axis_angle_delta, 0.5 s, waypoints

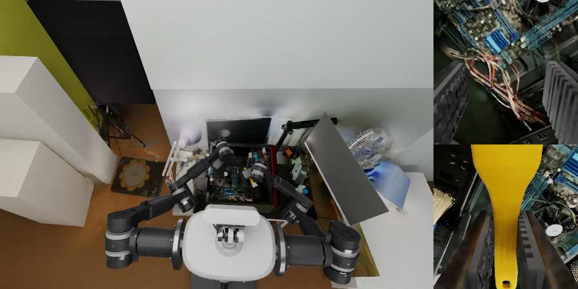R 444 -124 228, 19 10 -98, -47 88 0, 12. L 453 22 252, -8 -11 -99, 79 -61 0, 40. Camera -126 30 1492, 52 4 -85, 6 -100 -1

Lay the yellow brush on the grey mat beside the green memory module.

right position: -3.8 8.1 -0.3; rotation: -0.01 0.02 1.00 22.1; gripper: 0.0
left position: 0.0 0.0 0.0; gripper: 4.0
